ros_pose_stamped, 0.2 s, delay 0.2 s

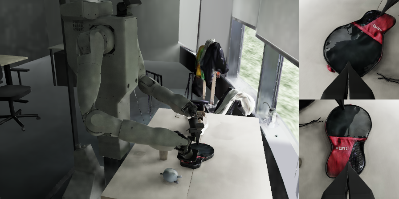R 543 -152 38, 8 64 -77, 100 -9 4, 0. L 540 58 36, 35 -53 -77, -83 -56 1, 0. Base. Camera 821 -1561 910, -32 88 -34, 94 35 0
right_pose: {position: {x: 0.5435, y: -0.1522, z: 0.0378}, orientation: {x: -0.688, y: -0.640, z: -0.264, w: 0.218}}
right_gripper: {position: 0.0000}
left_pose: {position: {x: 0.5403, y: 0.0579, z: 0.0357}, orientation: {x: 0.833, y: -0.437, z: 0.299, w: 0.163}}
left_gripper: {position: 0.0000}
base: {forward: 0.0000, left: 0.0000, turn_left: 0.000}

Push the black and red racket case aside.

right_pose: {position: {x: 0.5164, y: -0.1552, z: 0.0379}, orientation: {x: -0.695, y: -0.636, z: -0.259, w: 0.212}}
left_pose: {position: {x: 0.6187, y: 0.0291, z: 0.0357}, orientation: {x: 0.835, y: -0.436, z: 0.299, w: 0.154}}
